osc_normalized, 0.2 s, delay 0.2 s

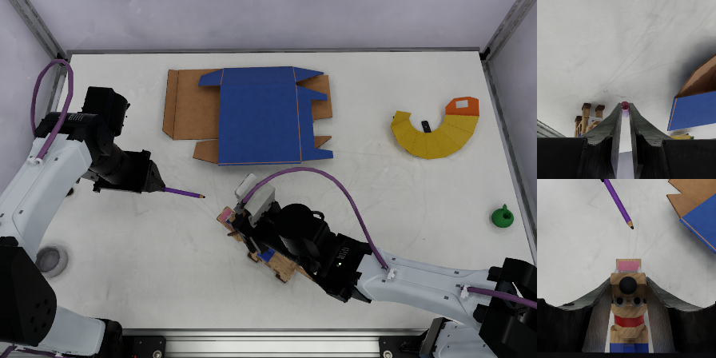R 234 62 144, 55 77 -32, 81 -59 -1, 32. L 305 230 127, 11 -9 -99, 98 -13 12, 7. Camera -25 -3 869, 42 1 -91, 0 -100 -1

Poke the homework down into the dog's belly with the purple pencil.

[0.000, 0.000, 0.000, 0.000, 0.000, 0.000, 0.41, 0.021, -0.086, 0.089, 0.073, 0.015, -0.188, 1.00]
